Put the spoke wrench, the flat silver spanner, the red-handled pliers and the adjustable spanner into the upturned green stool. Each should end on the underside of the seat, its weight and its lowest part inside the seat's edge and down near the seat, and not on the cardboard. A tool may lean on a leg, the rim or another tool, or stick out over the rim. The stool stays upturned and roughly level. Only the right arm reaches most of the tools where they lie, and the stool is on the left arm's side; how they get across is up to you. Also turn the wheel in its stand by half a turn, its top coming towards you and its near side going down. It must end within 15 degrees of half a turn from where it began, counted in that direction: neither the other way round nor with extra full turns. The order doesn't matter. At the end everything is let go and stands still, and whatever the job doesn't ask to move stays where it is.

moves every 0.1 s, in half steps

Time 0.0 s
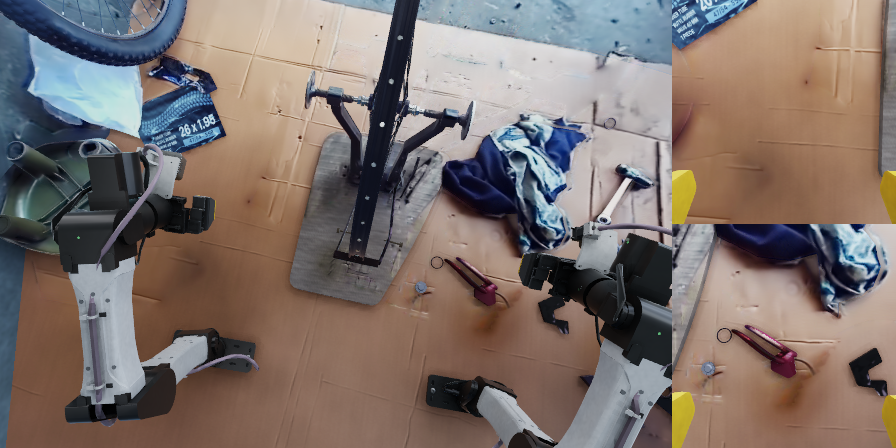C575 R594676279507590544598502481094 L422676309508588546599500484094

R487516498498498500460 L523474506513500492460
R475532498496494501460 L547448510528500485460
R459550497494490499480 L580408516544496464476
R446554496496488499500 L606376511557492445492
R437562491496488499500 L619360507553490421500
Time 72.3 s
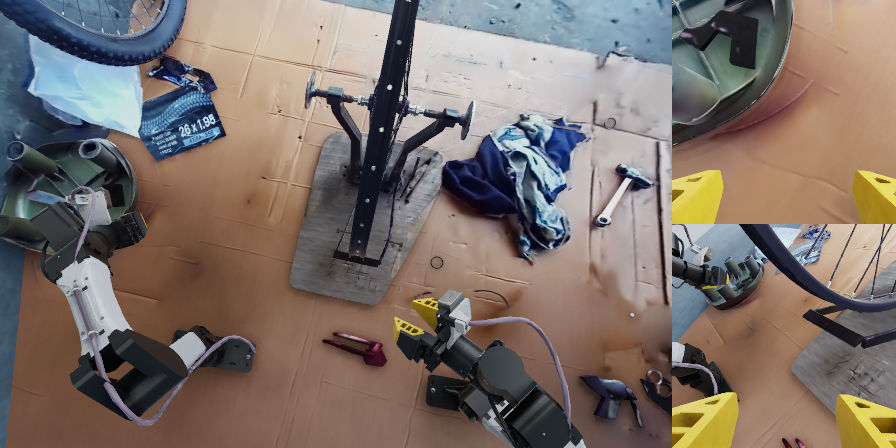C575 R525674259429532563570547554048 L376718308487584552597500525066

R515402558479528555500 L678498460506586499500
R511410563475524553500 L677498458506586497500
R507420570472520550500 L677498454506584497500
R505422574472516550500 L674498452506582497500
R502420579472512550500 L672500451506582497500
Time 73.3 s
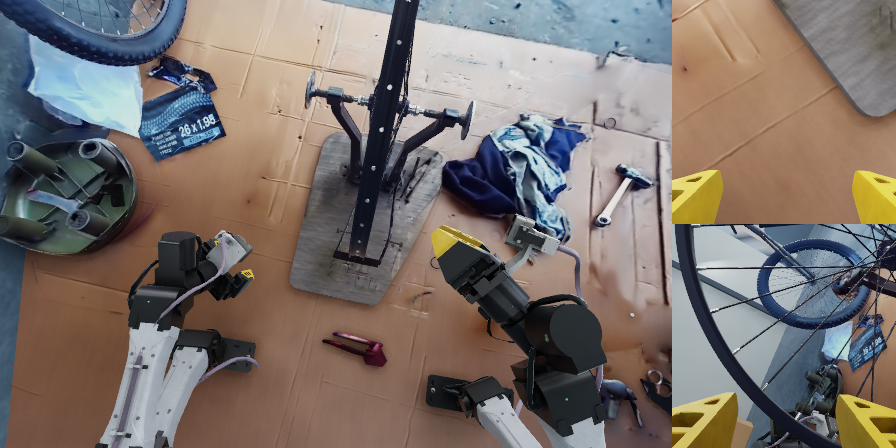C575 R530628287436498577533589530048 L443717285543582538565501424066

R500428591483496540500 L633534407492560499500
R499430594484494537500 L625538404494556499500
R500424589490492536500 L616544400492554501500
R498426592492492534500 L611548394492552503500
R493432595493490530500 L607552393491552506500
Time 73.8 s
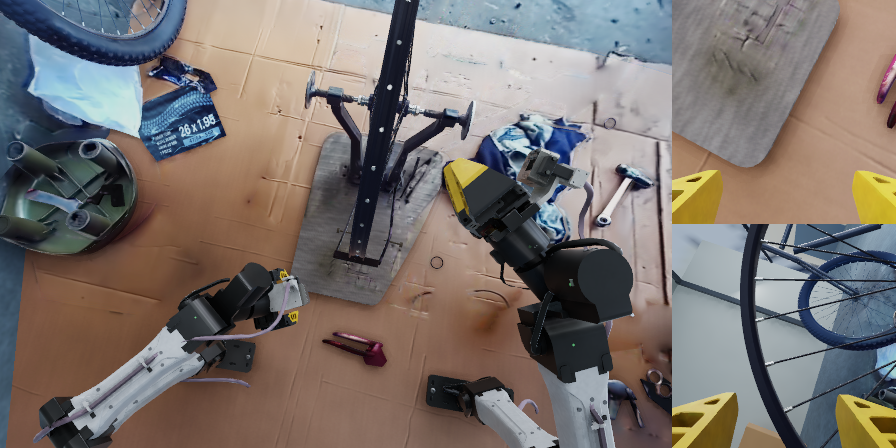C575 R531609301436484575512595530048 L468721268558580517525503403066

R488436600495488527500 L603558394491552508500
R481444597498488523500 L601558394494554509500
R474454594499486518500 L597556395496556509500
R473474578500488512500 L580544412497548509500
R474490568501492508500 L570524428498540502500
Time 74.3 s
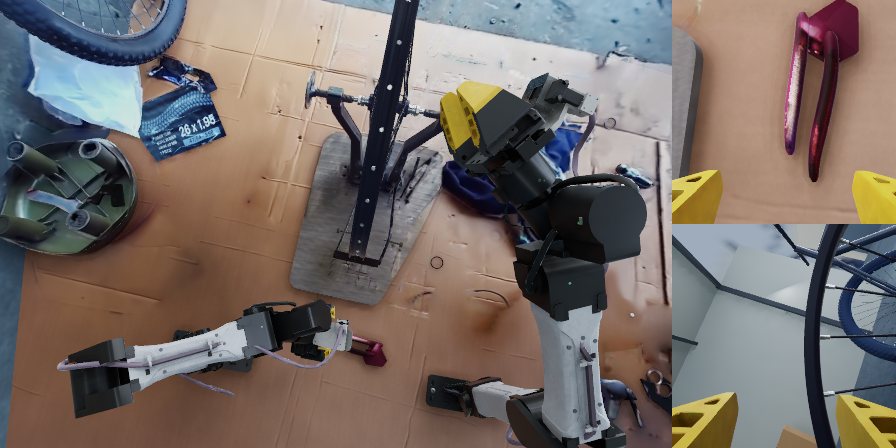C575 R527590315434469569494593536048 L491735248554584491485499401066

R483508552496496503500 L551500454499526496500
R487520541 L530492472497516496500
R488526535494498499500 L515490483498510498500
R488532537492498499500 L513490483497510496500
R488532537492498499500 L513490483497510496500
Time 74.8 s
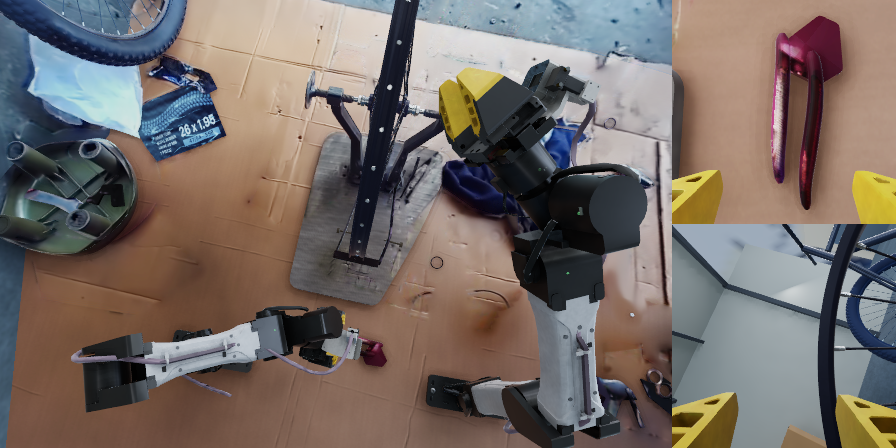C575 R527588317434467568493592538048 L494735245554584488479500402066

R490532536491498497500 L511492484498508498500
R492530532494498499500 L510492486498506498500
R494520521 L504496491
R497510509 L501500496
R499510506
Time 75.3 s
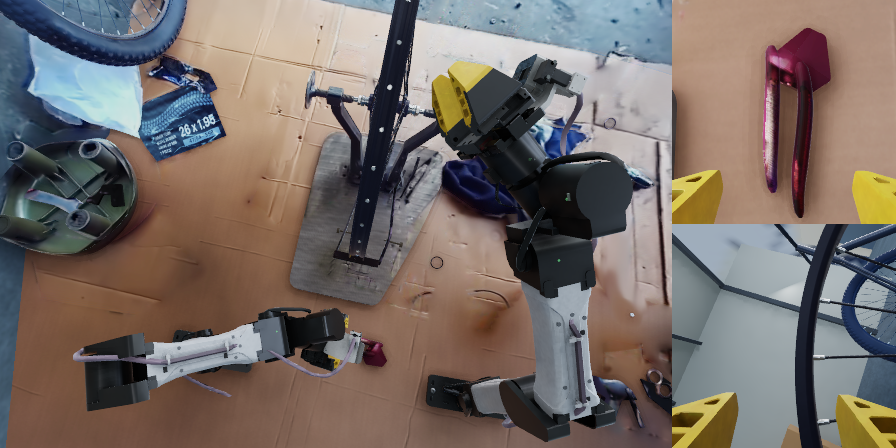C575 R526591320434468568492593536048 L496734244554583486476499403066

R499510506
R499510506
R499510506
R499508506
R500504502
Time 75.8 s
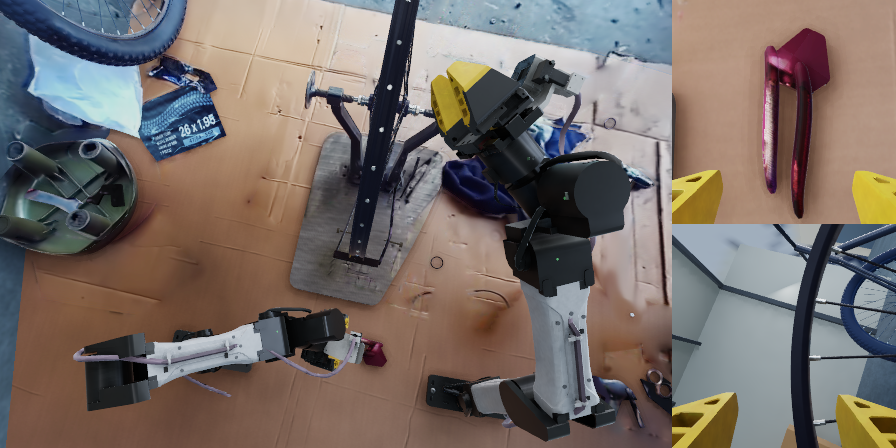C575 R525592321434469568492593535048 L496734244554583485476499403066

R500504502
hold
hold
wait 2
R491498497503496495500 L508512497
R481498497504490489500 L517526495500502500500
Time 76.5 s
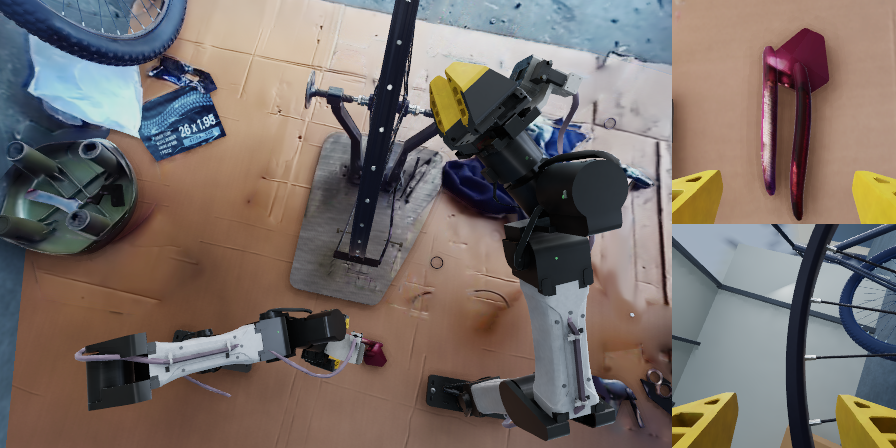C575 R525593321433470568493594534048 L497735243554583485475499403066

R469496497506488489500 L527542491
R463488497510486490500 L529554491498502502500
R460480493513488494500 L525562489
R460474495515490495500 L519566492
R463476497514492498500 L513558494
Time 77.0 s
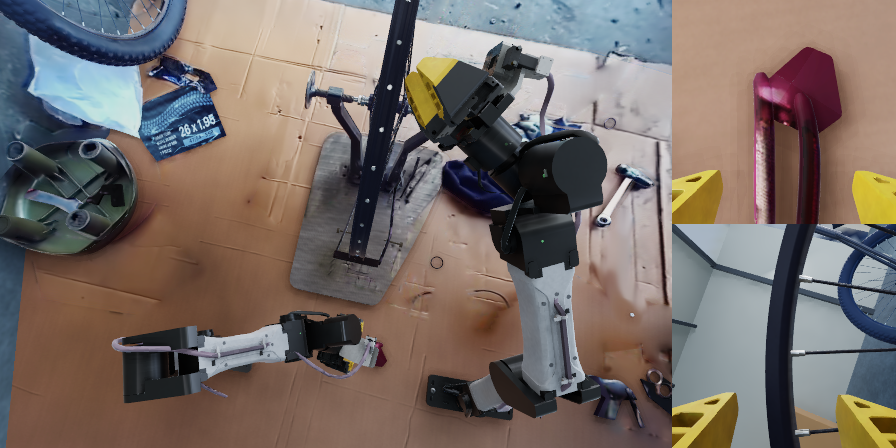C575 R517594324426472561493594535048 L505745241555582483471499404066

R466478502514494499500 L505552495499496506500
R472482501512496500500 L500544498499496506500
R476482500512496500500 L498536500501496506500
R483480495512498500500 L495526505501496504500
R486484492510498498500 L493516505
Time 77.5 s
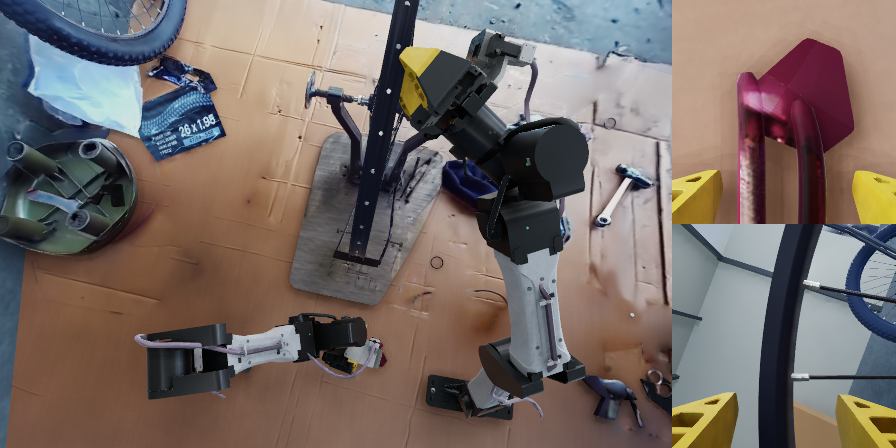C575 R513593326425470558492592538048 L507751240553583482471498404066

R488488490508498499500 L493510505
R494486489508498499500 L491510506
R496486491508500499500 L491510506
R496486491508500499500 L491510506
R496488491 L489510506501496504500
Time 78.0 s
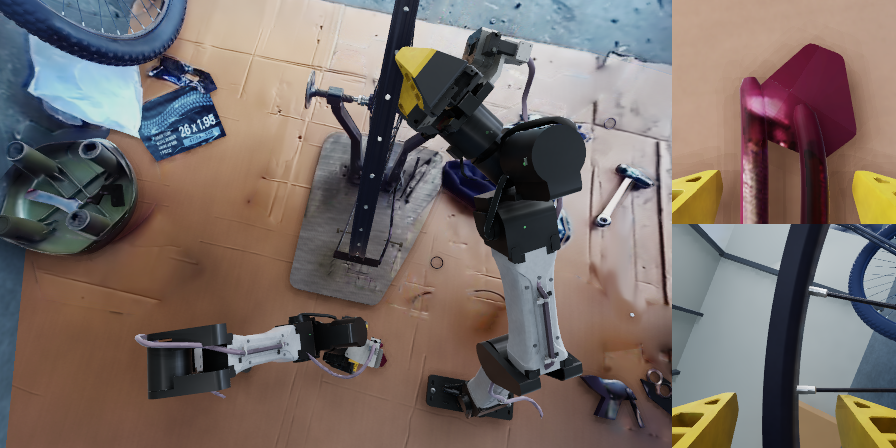C575 R512592325424469557492591540048 L507751240554582482471498404066

R499492492 L489512504
L489510504
L492508503
L496504503
L496504501
L496504501
L496504501
L496504499
L496504499
L496504501
L496502501
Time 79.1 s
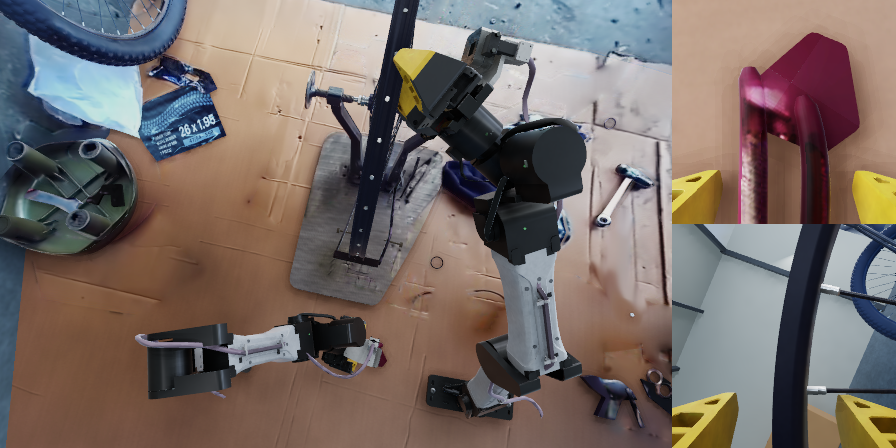C575 R511591325423468556492591541048 L506752240554583483472498404066

L496502501
L496502499
R502500502500500500461 L496502501500498502460
R502500502500500500461 L496502501500498500460
R500500500500500500482 L498502498498500500460
R501494496502500502493 L498504498500500502460
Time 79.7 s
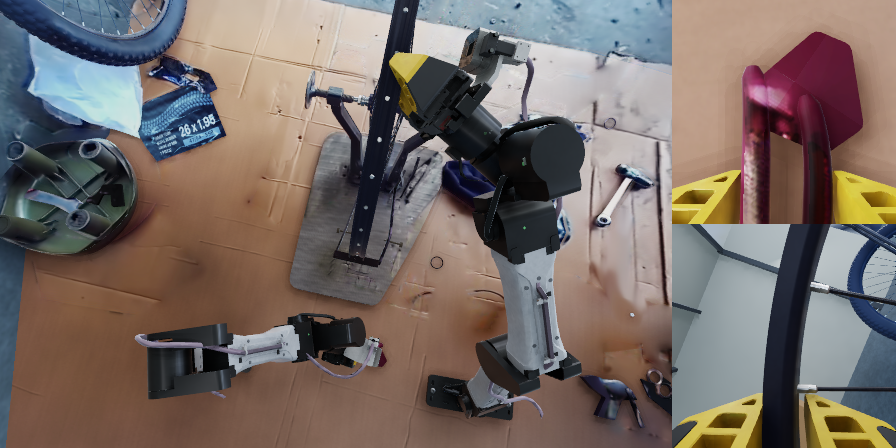C575 R511592325423469556493591540016 L506752241554583484473499404043

R502494498500500502493 L496468499500500502460
R502496498500500502493 L496434499500500502460
R501496492504500501490 L481392518499492496490
R500498490504498499490 L480356534501484486490
R496504478508496497490 L471350562503474473490
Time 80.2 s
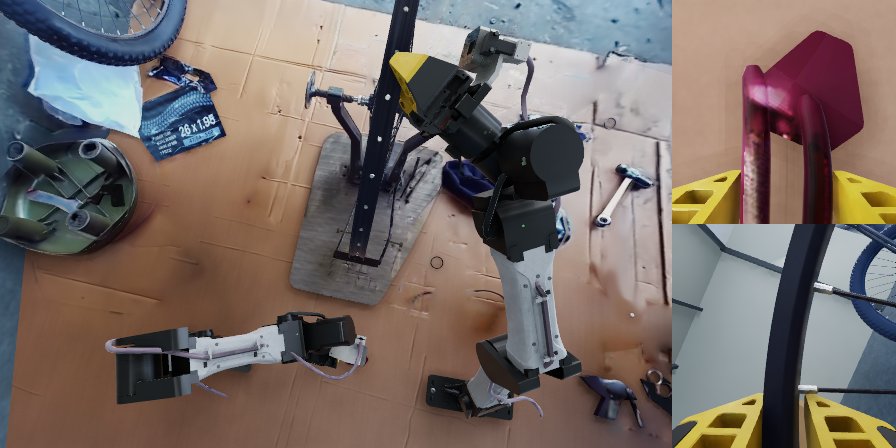C575 R511592325423468555493590542016 L493744242542589485478494403043

R494510467509494494490 L455362585506464468490
R489520451516492487490 L433388600505458473490
R485528440521488482490 L408416600505458481490
R479544420530484472490 L411426604505462483490
R474560403536480465490 L420422606507466481490
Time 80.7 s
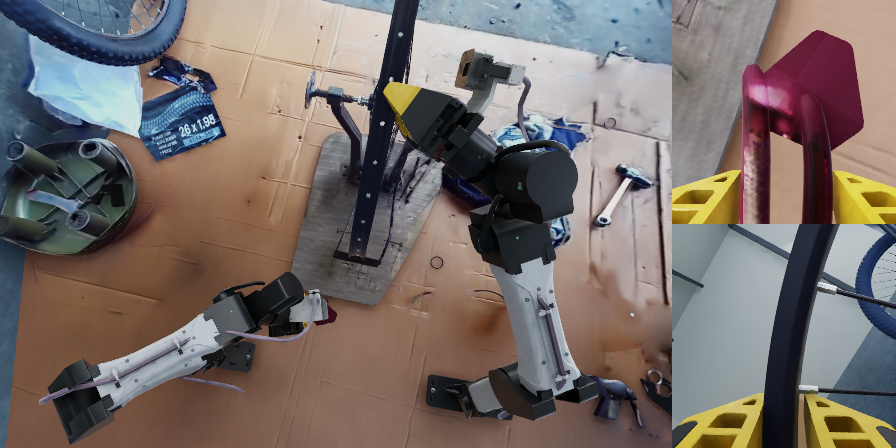C575 R509596317419467548498584555016 L472730262547588504516496401043

R472576393543478458490 L427422611509472480490
R472590389547476455490 L434416618512474477490
R472600393548474451504 L440408627520478476490
R474608399548474449500 L436412629522478478490
R475612409546476451500 L417426617521478482490
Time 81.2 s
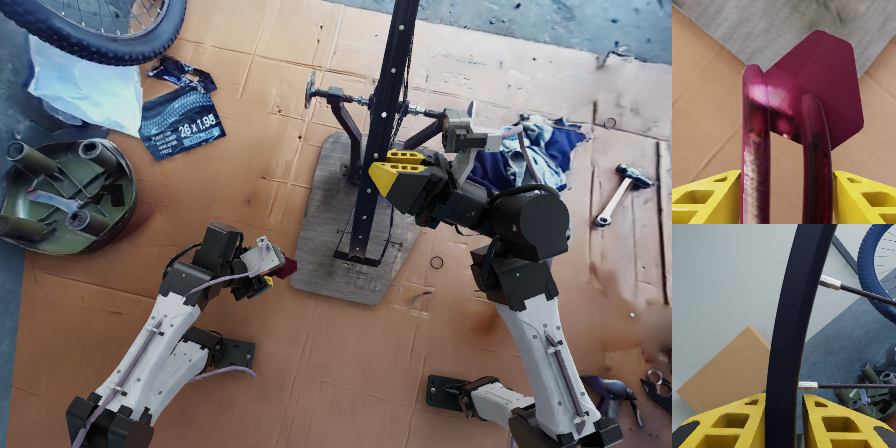C575 R506611299408480532513564576014 L450724285544588517548493413043

R477614417546478453500 L404432607521478484490
R479614429545482455500 L391438595524476486490
R481614438543484458500 L384440590525476489490
R480616447543486458500 L375444586525476491490
R482618455543488460500 L371446586525474493490
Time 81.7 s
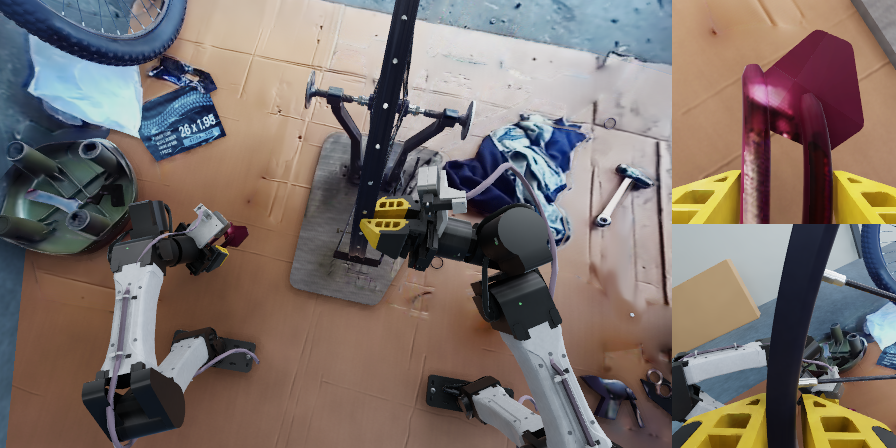C575 R504630287403500524522539589013 L422723299538587530572491432043

R483624462545490459500 L367448585526472495490
R484632468547494457500 L363448586526472497490
R487638476551496466500 L358448589526470499490
R489642484555498476500 L354448592527468503490
R491642496556500482500 L350448592525464504490
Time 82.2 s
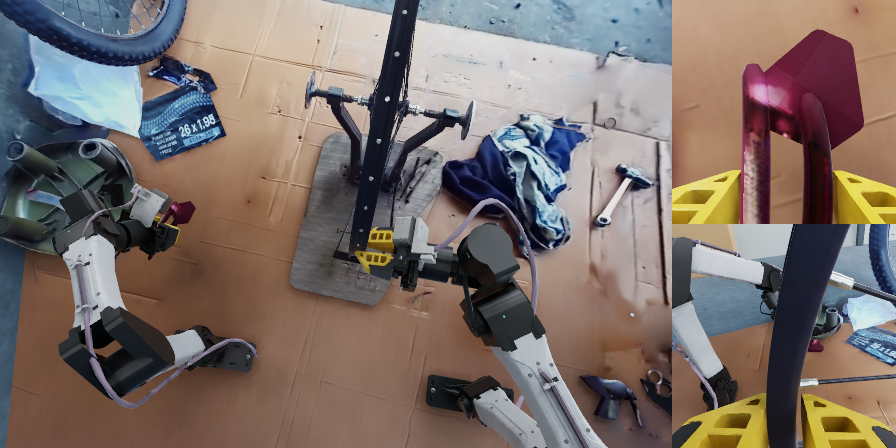C575 R503653281403511522523507597013 L393723311529587540588492454043

R492640503554500484500 L348448591523462504490
R494628511548502485500 L343450587521458504490
R495620517544502486500 L340450584519456505490
R495602519536504485500 L336450583519454505490
R496592521530504486500 L332450583518454507490
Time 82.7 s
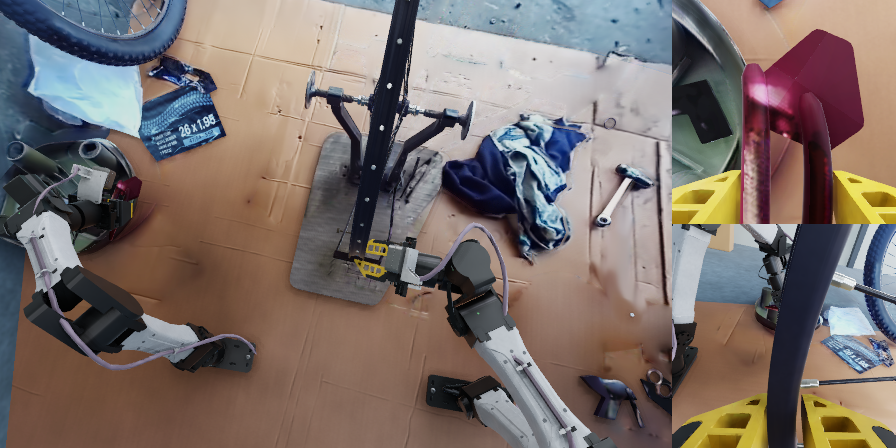C575 R504673282403508524521478595013 L363724324515586548598494482043

R495574519524504487500 L332450581518454507490
R493564519520504488500 L331448577516452507490
R493546516512504490500 L336448572516452507490
R492536512507506493500 L341448567516454507490
R492528510505506493514 L374448553514462508490
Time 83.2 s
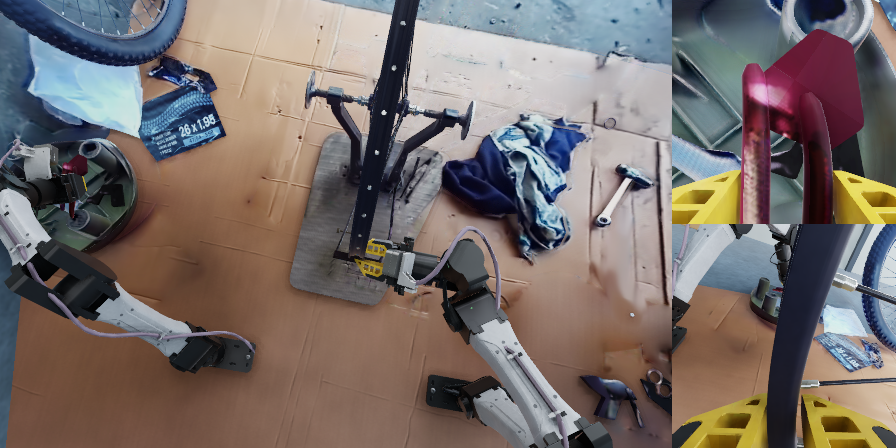C575 R504679284403508524520468593016 L332725338498587550599495512043

R492526510503506493513 L402446542514470508490
R495526507499506494507 L440442527514482508490
R498520500 L463438521516492509490
R498518498 L476438514516498509490
R499516496 L478440514516500511490
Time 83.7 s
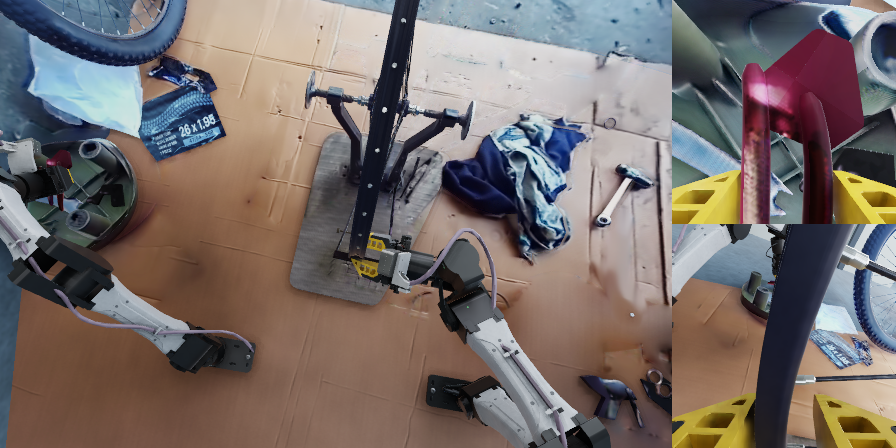C575 R503680285404509527522465591025 L326726340494587549597495522043

R499516496 L478442514516500511490
R499514494 L480444514516500509490
R499512496 L482446513514500510490
R500506498 L488456512512502508490
R500504498 L497474509509502503490
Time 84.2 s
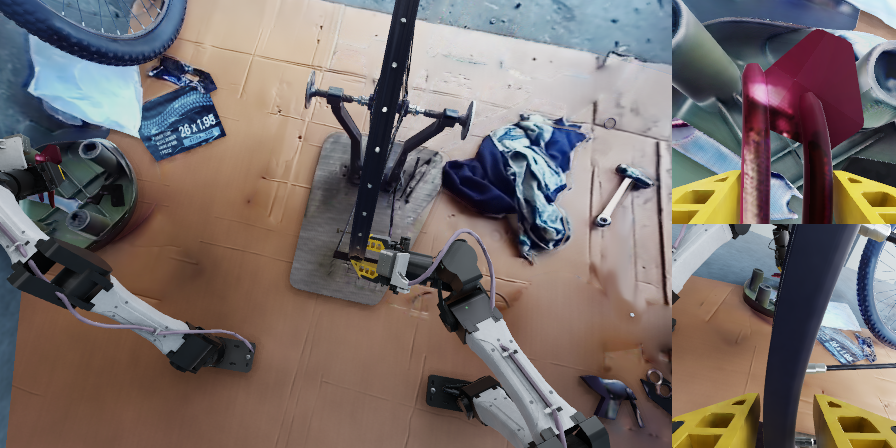C575 R503682285404511527522466592025 L323721341490585552597498523043

L503484506
L503486504
L500488502
L500488500
L500490500
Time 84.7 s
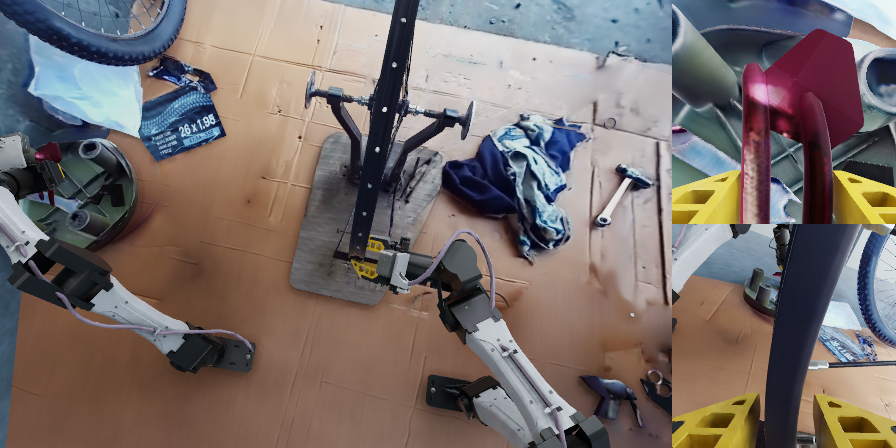C575 R503682285404511527522467592025 L323720342491584554598497522043

L500492498
L500492498
L500494498
L500494500
L500494500
L500494500
L500494500
L500494500
L500494500
L500494500
L486516513
L474536527
L472576527
L485644519492500491490
L501686504485500484490
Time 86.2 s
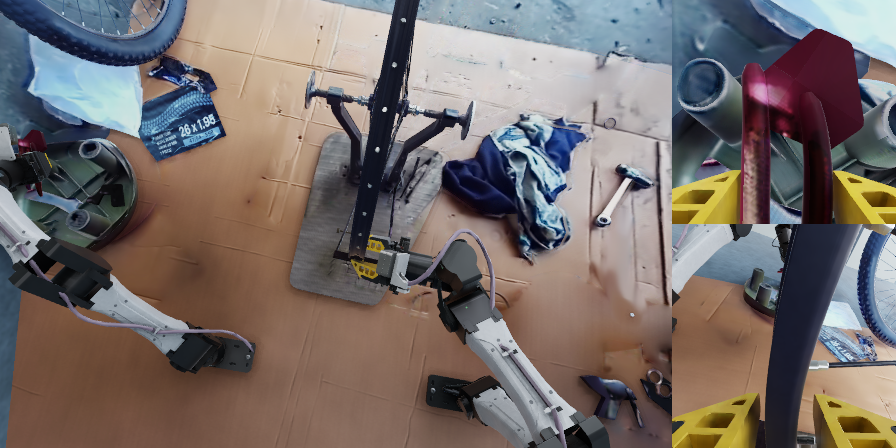C575 R503682285404511527522467592025 L316718348482577561597505522043

L515698491480500479490
L520674488480500479490
L518646489483500483490
L517614491485500486490
L519598491487500486490
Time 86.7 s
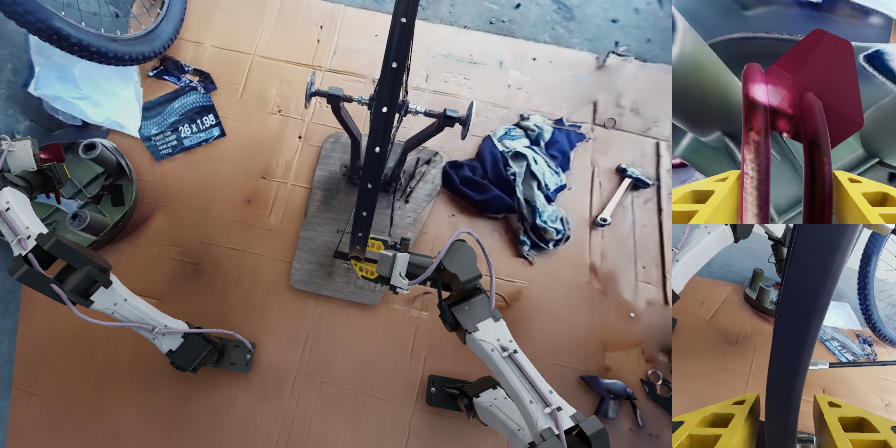C575 R503682285404511527522467592025 L316732348485579559598503522043

L519592491487500486490
L518590489485500486490
L519586491487500486490
L519586491487500486490
L517580491487500486490
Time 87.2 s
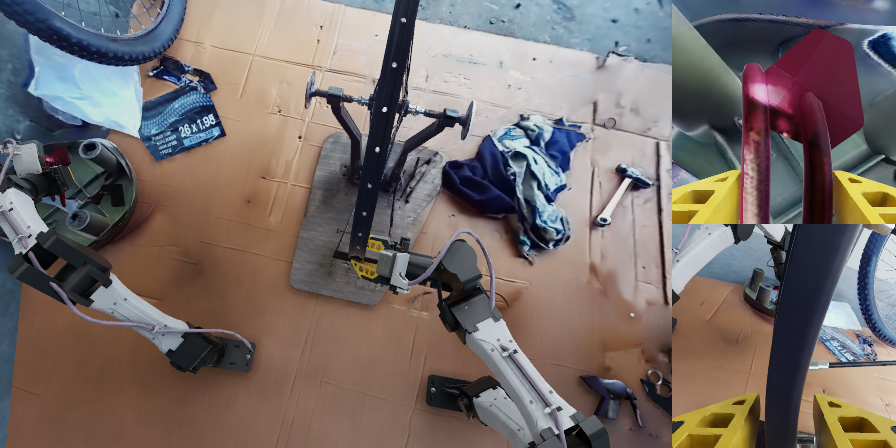C575 R503682285404511527522467592025 L317738347487581557598500522043

L515556493490500490490
L508524497495500495490
hold
L500490500
L500492502
L498492500
L498490500
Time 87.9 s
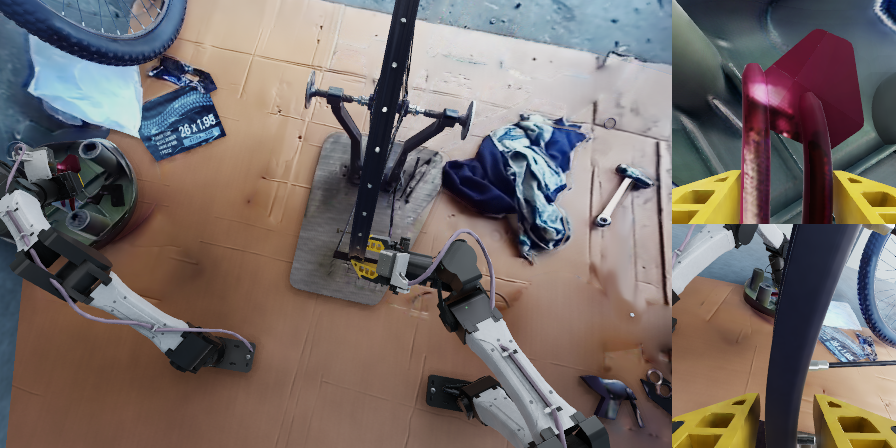C575 R503682285404511527522467592025 L319745345491584554597497522043

L498490500
L496490503
L496490503
L496490503
L496490503
R502494498 L496490503503500504514
R501490496 L496490503503500504511
R513490494502504500505 L498462502500500502512
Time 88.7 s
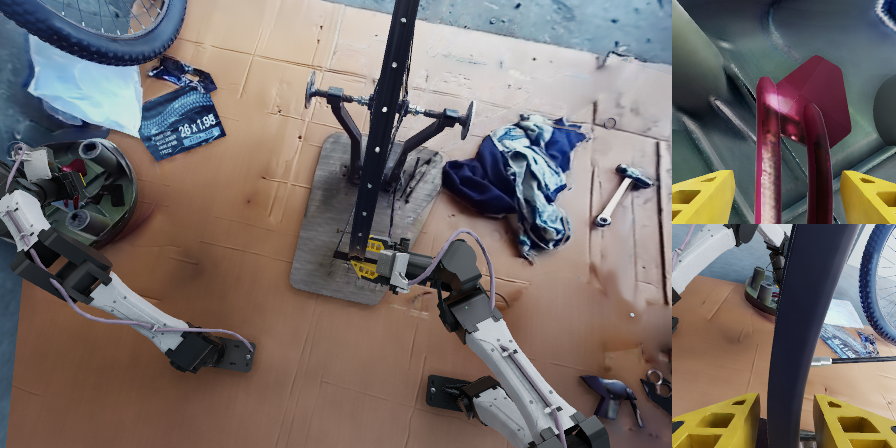C575 R503683285404512527522468592026 L319744345490584554597497522053

R527486491504508501505 L502436500
R543484490509512503508 L501400496502500502507
R551484491509514503506 L506382491503500504506
R568488492509518503512 L527380471
R577490490511522504509 L543380456505500505500
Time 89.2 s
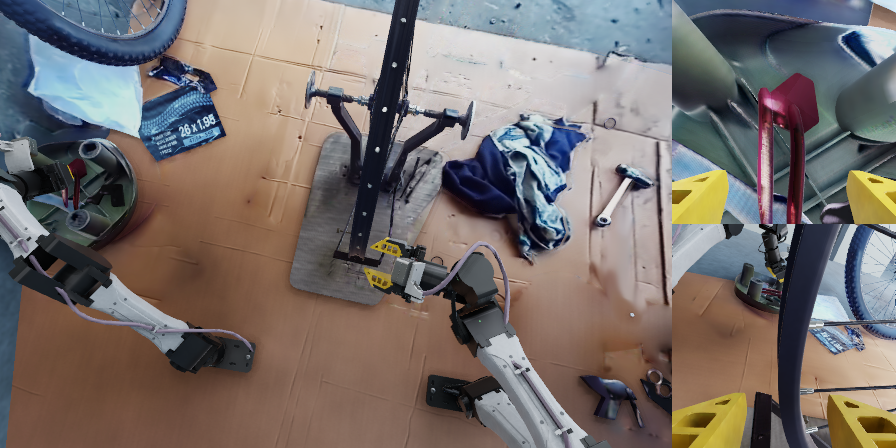C575 R512683282407510535529466589041 L321726343491584554597497522060

R585492487513526504508 L564402436
R585492485515526503504 L572432424
R569490489515522503500 L563470432495502495500
R555488492513518502500 L547490443495502495500
R531492494508510501500 L526508463495502495500
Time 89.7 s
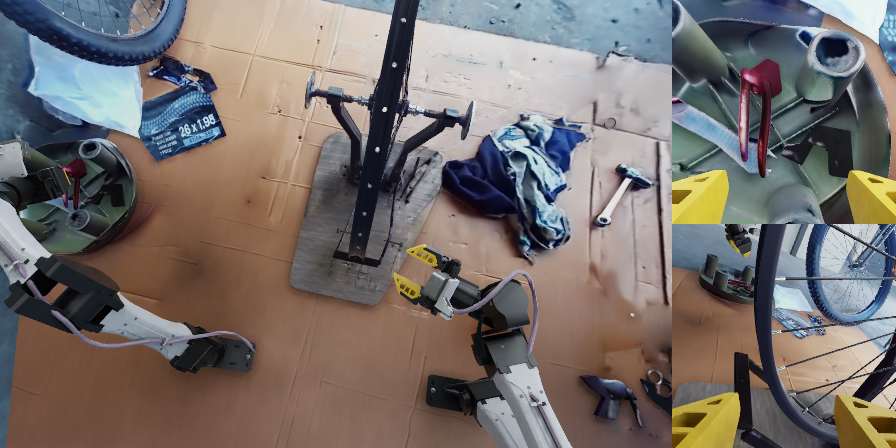C575 R525683280413506549544461581046 L333709333489583555597498522060

R517492495506506501500 L513516473495502495500
R508494499 L507520482497502494500
R508494501 L507522482497502494500
R508492501 L505520485497500494500
R508492501 L505518485
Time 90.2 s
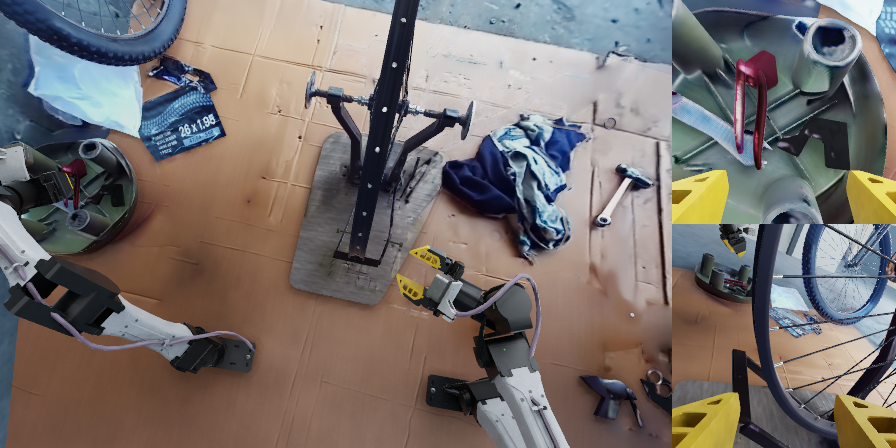C575 R527683280414505551545460580046 L334710331490583554597497522060

R506492499 L502510489
R502494500 L501506494
hold
hold
hold
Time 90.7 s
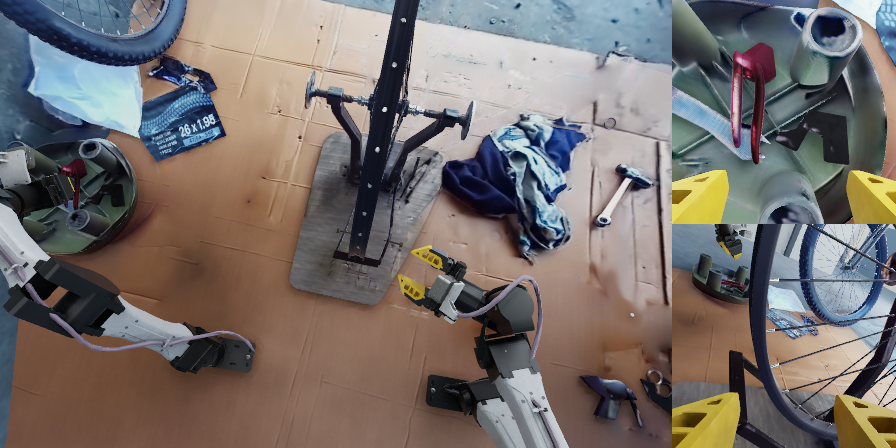C575 R527682280414505551545459579046 L334711330491584554597496522060

hold
hold
hold
hold
hold
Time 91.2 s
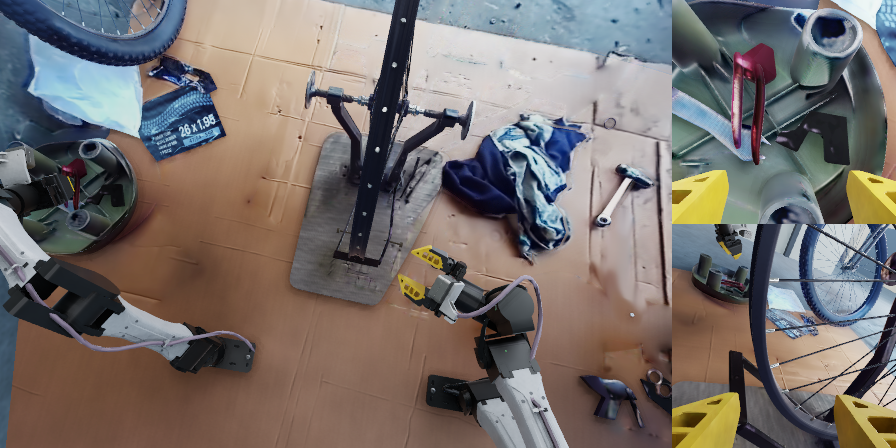C575 R527682280414504551545459579046 L334711330491584554597496522060

hold
hold
hold
hold
hold
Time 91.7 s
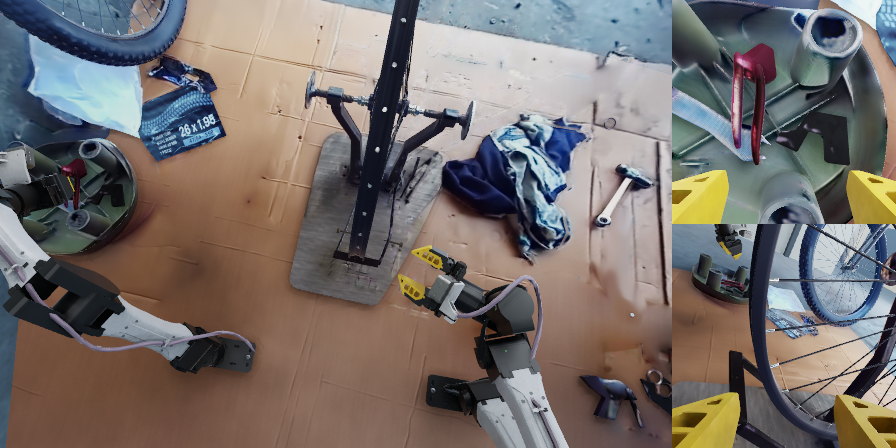C575 R527682280414504551545459579046 L334711330491584554597496522060

done
